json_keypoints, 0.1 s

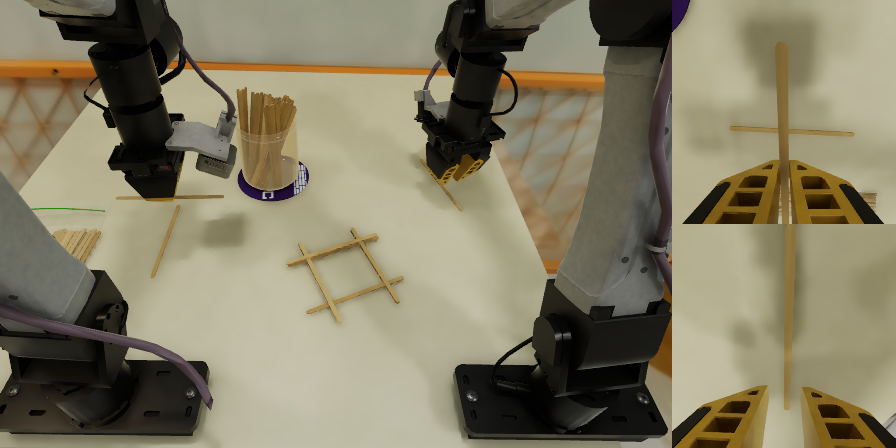R 345 -184 37, -1 0 -100, 34 -94 0, 19. L 243 220 81, -1 1 -100, -100 -9 1, 4. Camera -165 7 454, 69 -2 -72, 0 -100 3
{"right": {"points": [346.5, -184.0, 157.4, 338.6, -165.6, 37.4, 351.9, -202.5, 37.3]}, "left": {"points": [244.6, 219.4, 200.8, 231.0, 219.2, 81.0, 254.9, 221.3, 80.7]}}

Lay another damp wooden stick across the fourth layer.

{"right": {"points": [345.7, -184.2, 154.5, 337.5, -165.3, 34.6, 351.3, -203.3, 34.5]}, "left": {"points": [228.4, 181.3, 200.9, 216.7, 179.7, 81.1, 237.2, 182.4, 80.8]}}
